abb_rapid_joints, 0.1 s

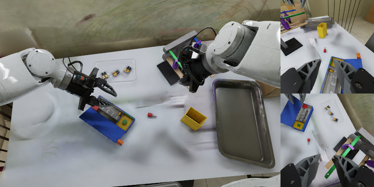R joints 69 -66 -90 -119 99 8 29, 382 -197 217, 20 29 -93, 91 -40 7, 33. L joints -14 -49 47 -88 -66 -23 -55, 357 46 139, -30 -76 -57, -92 39 -4, 29. Camera 102 -4 864, 34 -6 -94, -12 -99 2
T_ROB_R: MoveAbsJ [69.1,-65.8,-90.3,-118.7,98.6,7.6,28.8], vmax, fine, tool0;
T_ROB_R: g_MoveTo 32.9;
T_ROB_L: MoveAbsJ [-14.3,-48.7,46.6,-87.7,-65.6,-23.3,-55.5], vmax, fine, tool0;
T_ROB_L: g_MoveTo 28.8;

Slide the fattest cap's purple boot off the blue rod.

T_ROB_R: MoveAbsJ [67.6,-67.7,-90.5,-113.4,109.1,17.3,27.9], vmax, fine, tool0;
T_ROB_R: g_MoveTo 33.7;
T_ROB_L: MoveAbsJ [-11.4,-45.8,45.3,-97.8,-67.8,-22.5,-41.2], vmax, fine, tool0;
T_ROB_L: g_MoveTo 30.0;
